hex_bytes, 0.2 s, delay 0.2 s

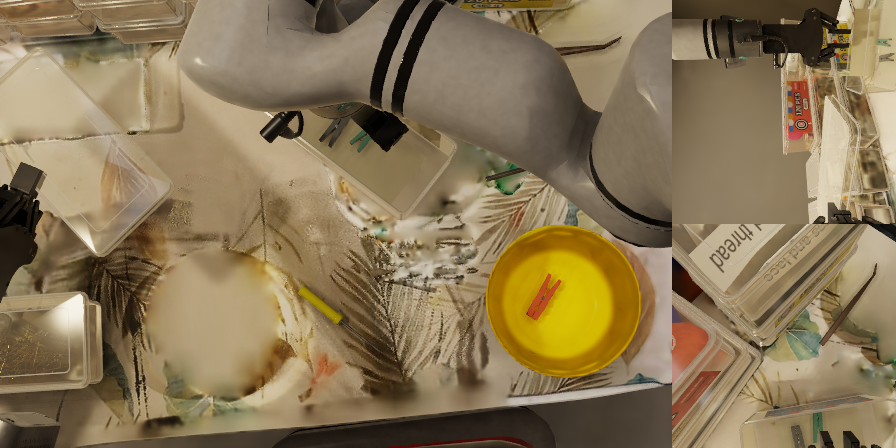R -48 775 213, 11 99 9, 69 -1 -73, 16. L -310 716 152, 38 3 92, -1 100 -3, 2. Camera 856, -10 98 15, 100 10 0

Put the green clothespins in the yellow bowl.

81080F809800800800BC0800800800800800800FFF
